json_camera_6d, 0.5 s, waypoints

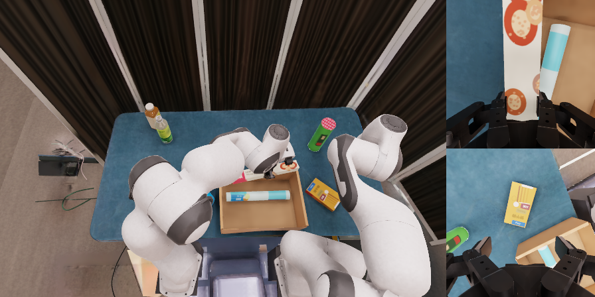R 461 84 974, 1 47 88, -45 79 -41, 85. L 184 100 1123, 0 47 88, 21 86 -46, 33. Camera 1205, -1 -47 -88
{"right": {"position": [0.461, 0.084, 0.974], "rotation": [0.894, 0.392, -0.217, -0.448, 0.792, -0.415], "gripper": 0.085}, "left": {"position": [0.184, 0.100, 1.123], "rotation": [0.978, -0.185, 0.096, 0.208, 0.861, -0.464], "gripper": 0.033}}

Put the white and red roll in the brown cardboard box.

{"right": {"position": [0.462, 0.084, 0.974], "rotation": [0.894, 0.392, -0.217, -0.448, 0.792, -0.415], "gripper": 0.085}, "left": {"position": [0.169, 0.226, 1.078], "rotation": [0.999, -0.037, 0.011, 0.038, 0.880, -0.473], "gripper": 0.000}}
